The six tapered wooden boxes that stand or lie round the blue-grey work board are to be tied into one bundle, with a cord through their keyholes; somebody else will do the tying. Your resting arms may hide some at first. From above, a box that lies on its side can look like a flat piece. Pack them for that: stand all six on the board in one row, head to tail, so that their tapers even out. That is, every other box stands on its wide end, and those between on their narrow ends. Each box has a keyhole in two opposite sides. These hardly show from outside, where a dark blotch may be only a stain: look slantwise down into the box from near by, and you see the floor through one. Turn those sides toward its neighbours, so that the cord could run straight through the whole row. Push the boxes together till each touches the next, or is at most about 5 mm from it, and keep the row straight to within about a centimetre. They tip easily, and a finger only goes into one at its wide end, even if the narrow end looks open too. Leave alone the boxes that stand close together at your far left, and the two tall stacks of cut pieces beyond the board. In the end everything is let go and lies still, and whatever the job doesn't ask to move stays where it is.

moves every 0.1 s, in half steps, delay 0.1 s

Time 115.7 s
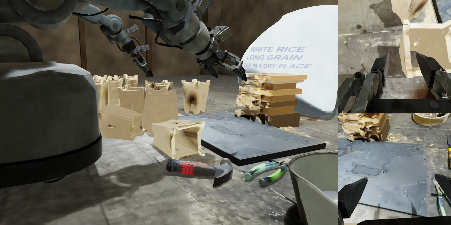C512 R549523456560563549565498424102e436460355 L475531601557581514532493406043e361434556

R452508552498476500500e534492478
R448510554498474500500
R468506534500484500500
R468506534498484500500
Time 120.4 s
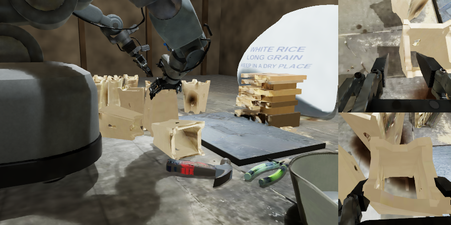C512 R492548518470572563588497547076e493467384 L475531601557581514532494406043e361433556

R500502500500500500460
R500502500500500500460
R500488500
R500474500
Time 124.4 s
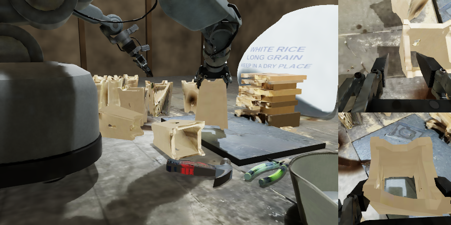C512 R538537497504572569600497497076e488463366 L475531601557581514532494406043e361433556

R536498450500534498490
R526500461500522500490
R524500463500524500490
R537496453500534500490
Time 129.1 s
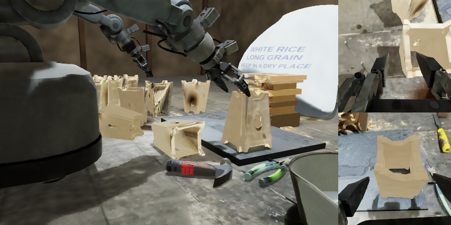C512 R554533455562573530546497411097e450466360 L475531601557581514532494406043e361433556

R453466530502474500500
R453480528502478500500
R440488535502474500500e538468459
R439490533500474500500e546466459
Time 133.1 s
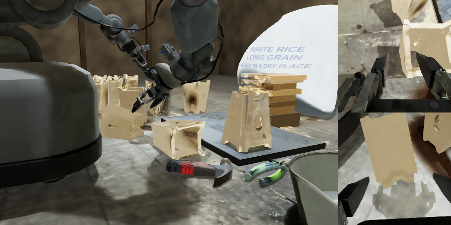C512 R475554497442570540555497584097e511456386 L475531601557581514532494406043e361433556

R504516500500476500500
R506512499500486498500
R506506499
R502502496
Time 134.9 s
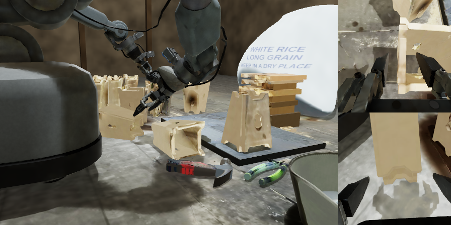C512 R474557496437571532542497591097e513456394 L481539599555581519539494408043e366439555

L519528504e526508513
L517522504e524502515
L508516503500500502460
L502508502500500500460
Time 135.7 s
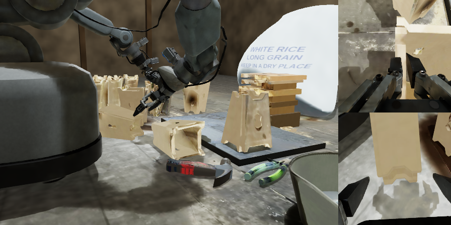C512 R474557496437571532542497591097e513456394 L486546601555581518539494408009e372443557

L500502498498500500492
L500488498
L500474496
L504450500
L508434501
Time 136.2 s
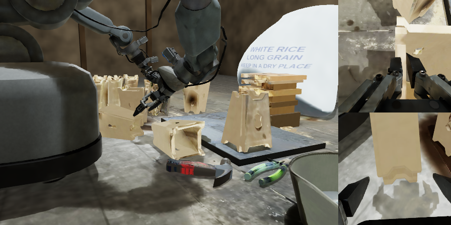C512 R474557496437571532542497591097e513456394 L485544600554582518540493408009e371441558

L508452501e488464521
L508480497e496476517
L501500494
L503500494
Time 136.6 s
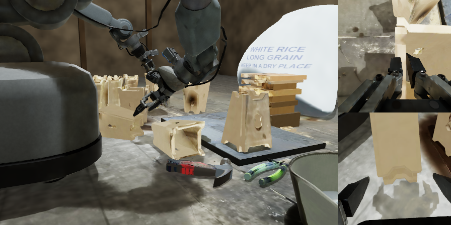C512 R474557496437571532542497591097e513456394 L486537601554582518540494408009e370436561

L504496498
L504496498
L504496500
L504496500
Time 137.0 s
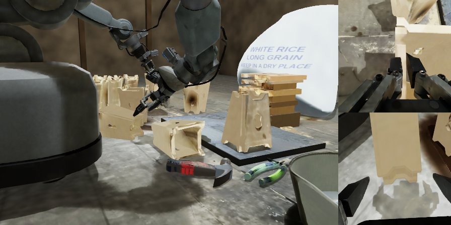C512 R474557496437571532542497591097e513456394 L486537600555582518539494408009e370436561

L502496500
hold
L502496502
L504496502
L504496502
L502496502
L502496502
L502496502
L502496502
L502496502
L504498500
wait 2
L519498474500510500492
L536496450500520500492
L535496452500518500492
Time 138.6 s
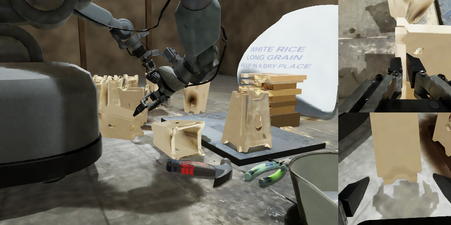C512 R474557496437571532542497591097e513456394 L488537598555582516535494407009e370436561

L533496454500514500492
L536498446500516500492e520490520
L545496432500520498492e525490521
L529498454500514500492
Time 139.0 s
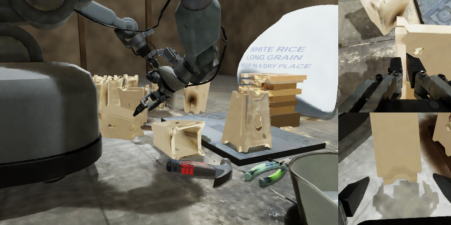C512 R474557496437571532542497591097e513456394 L495536587557582509524494403009e374436563

L531496454500514500492
L538496445500518500492
L546496430498522500492e532504514
L533498452498514500492e526496517
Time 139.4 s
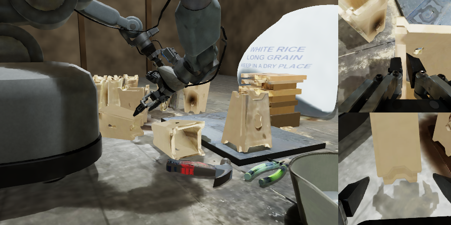C512 R474557496437571532542497591097e513456394 L501535578558582503513494401009e378436565

L531498456500514500492
L534498448502520500492
L543496433500522500492
L532498450498514500492
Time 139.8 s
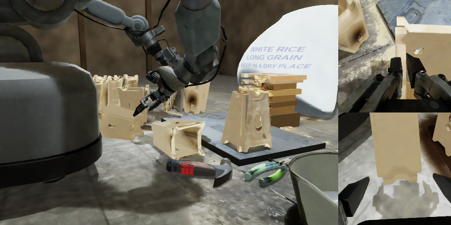C512 R474557496437571532542497591097e513456394 L507535568557582496500495400009e383437567

L533498452498516498492e532500512
L536500446500520500492e540500514
L541500437500522500492
L531498456500516500492
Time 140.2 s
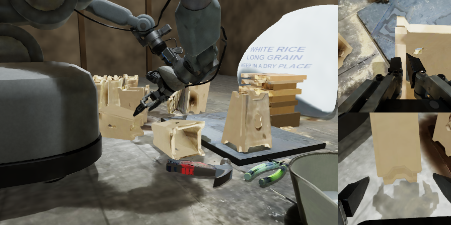C512 R474557496437571532542497591097e513456394 L513535558557582488488494401009e390439569

L529500454500516500492
L532504450500518502492
L543502433498522500492e553508506
L529500454500516500492e541498509
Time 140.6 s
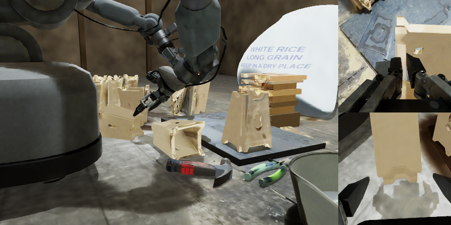C512 R474557496437571532542497591097e513456394 L519534548554582480475494403009e397441569

L527502459500516500492
L534504446500520500492
L543502433500522500492
L529500456500514500492
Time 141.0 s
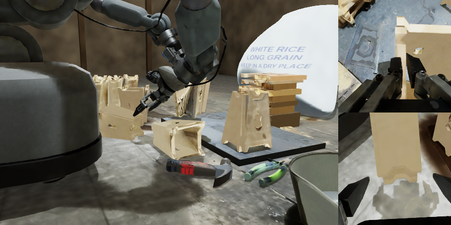C512 R474557496437571532542497591097e513456394 L525535538551581473462494408009e406442569

L527500459500514500492e547498503
L532504448500520502492e557496502
L542500431500524500492
L531500454500516500492
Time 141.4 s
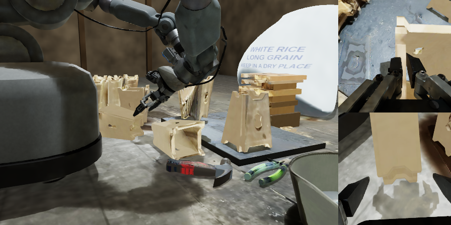C512 R474557496437571532542497591097e513456394 L531535528547582467450494413009e415443569

L525504459500514500492
L531504450500518500492
L540500431500522500492
L529500454500516500492
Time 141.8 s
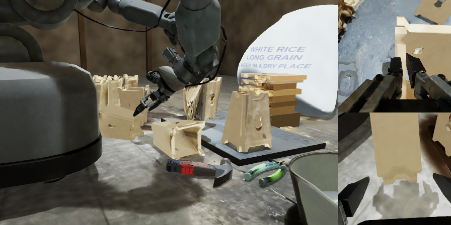C512 R474557496437571532542497591097e513456394 L536535520544581462441493419009e424445567

L527502459500516500492e553492492
L531506452502520502492e565490486
L539502433500524500492
L539500433500524500492
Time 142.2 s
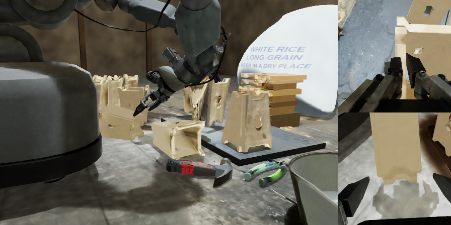C512 R474557496437571532542497591097e513456394 L543535508537581455429493430009e437444564

L536506442502522500492
L531504452500518500492
L529508450500520500492
L530512448502524502492
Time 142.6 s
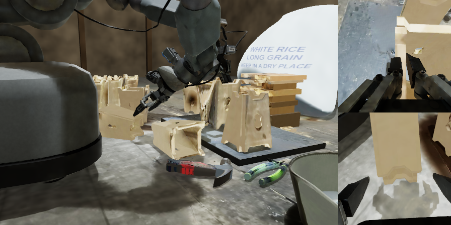C512 R474557496437571532542497591097e513456394 L549535496530581449419494442009e450444558

L524508461502516502492
L523510469502514500492
L517520474502516500492
L514514468500514502492
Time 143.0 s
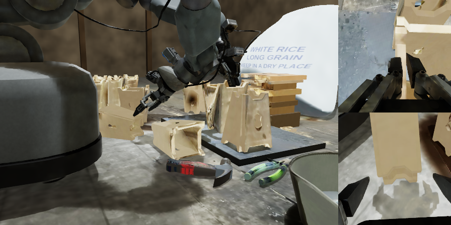C512 R474557496437571532542497591097e513456394 L554537488523581446412494453009e460443551

L513512476
L515514486
L512512481
L510510481
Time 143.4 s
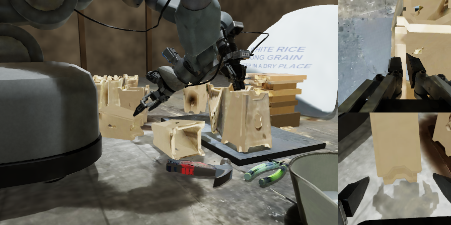C512 R474557496437571532542497591097e513456394 L556539484520581446410493457009e466443545

L507508487
L505508487
L503506490
L505506487
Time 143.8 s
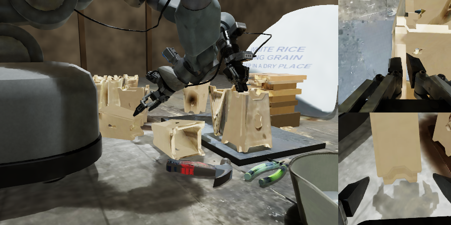C512 R474557496437571532542497591097e513456394 L558540481520582446410493457009e468443542

L504506485
L504506485
L503504490
L499504494500500500522
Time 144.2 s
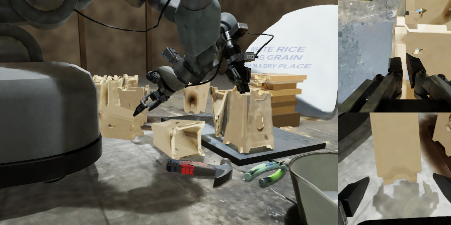C512 R474557496437571532542497591097e513456394 L559541479520582446410493457009e469443540

L500502496500500500522
L500502496500500500519
L498504498500500500505
L498504498
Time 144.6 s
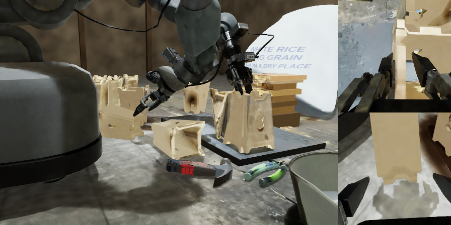C512 R474557496437571532542497591097e513456394 L559541479520581446410493457029e469443540

L498504498
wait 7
L494480515
L489458529
L487432546
L489416548
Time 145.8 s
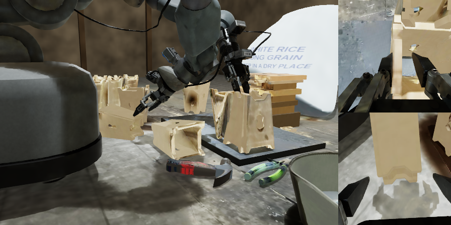C512 R474557496437571532542497591097e513456394 L556537482520582446410493456029e466442545

L486434554502500498512
L483458560502496498512
L482476552502496500509
L480484557502496500500
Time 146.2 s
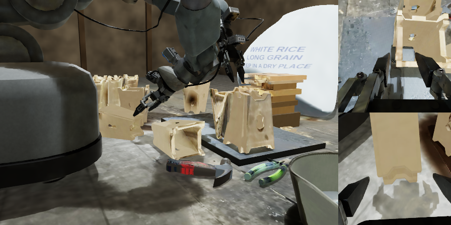C512 R474557496437571532542497591097e513456394 L553526494521582447411494455040e460437556

L479488561502496500500
L478490573502494500500
L485492548
L485494546502496500500
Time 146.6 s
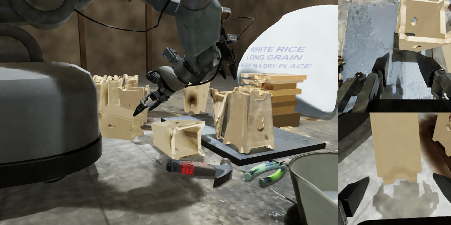C512 R474557496437571532542497591097e513456394 L549525505522583449413494452041e454435562

L480494555504496500500
L474496573504494500500
L483496548
L483496546502496500500
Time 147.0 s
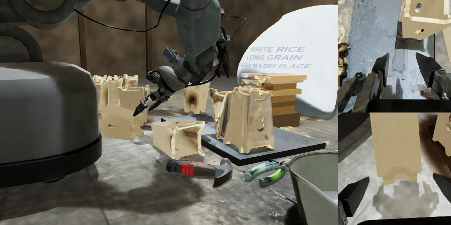C512 R474557496437571532542497591097e513456394 L545524517524584452414495449041e448433567

L478496557502494500500
L475498577504492500500e458498521
L482500550e473502511
L483498542500496500500
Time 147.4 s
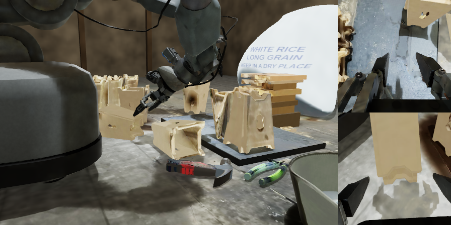C512 R474557496437571532542497591097e513456394 L541524529526585455417496445041e442432571

L478496557502494500500
L475498577504492502500
L484498550
L485498548502494500500
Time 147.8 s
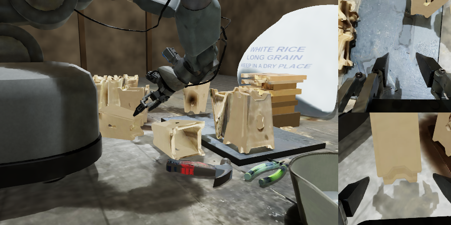C512 R474557496437571532542497591097e513456394 L537524539527586457419497442041e436430573

L481496563504492500500
L475498577504492500500
L484500550
L482500550502494500500
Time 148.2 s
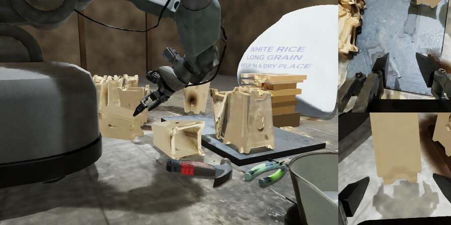C512 R474557496437571532542497591097e513456394 L534524550529587459421498439041e432428576

L479498561504492500500
L473498578506492501500
L484498552504494502500
L484498552502494500500e484502502
